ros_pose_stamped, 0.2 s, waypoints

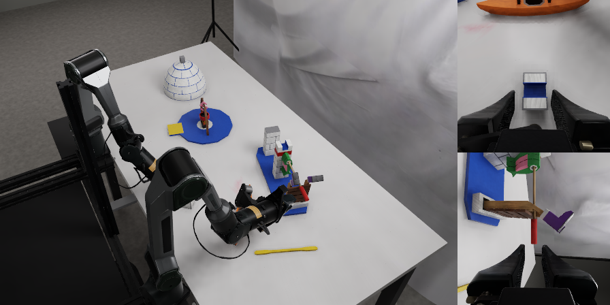R 376 -278 139, 95 15 -28, 30 -10 95, 23. L 164 -26 31, 44 -46 -77, -72 -69 0, 49. Camera -127 -825 1009, 36 63 -69, 86 -50 0
right_pose: {position: {x: 0.3765, y: -0.2776, z: 0.1388}, orientation: {x: 0.565, y: 0.568, z: 0.482, w: 0.354}}
right_gripper: {position: 0.0234}
left_pose: {position: {x: 0.1644, y: -0.0264, z: 0.0310}, orientation: {x: 0.867, y: -0.369, z: 0.309, w: 0.131}}
left_gripper: {position: 0.0490}

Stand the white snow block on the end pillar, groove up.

right_pose: {position: {x: 0.3765, y: -0.2774, z: 0.1387}, orientation: {x: 0.566, y: 0.568, z: 0.481, w: 0.354}}
right_gripper: {position: 0.0256}
left_pose: {position: {x: 0.1726, y: -0.0361, z: 0.0193}, orientation: {x: 0.867, y: -0.366, z: 0.312, w: 0.133}}
left_gripper: {position: 0.0501}
